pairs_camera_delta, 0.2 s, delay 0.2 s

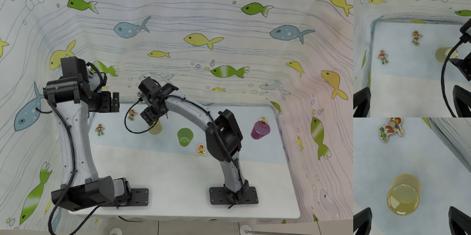R -100 -14 875, -25 25 93, 70 -62 35, 88. L -262 -44 685, -1 7 100, 100 -2 1, 98. Camera 891, 2 -50 -87

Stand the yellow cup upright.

R: position x=-5 y=+5 z=+3 rotation rx=-0.4 ry=-0.6 rz=-0.9 grip=-1 | L: position x=+0 y=+0 z=+0
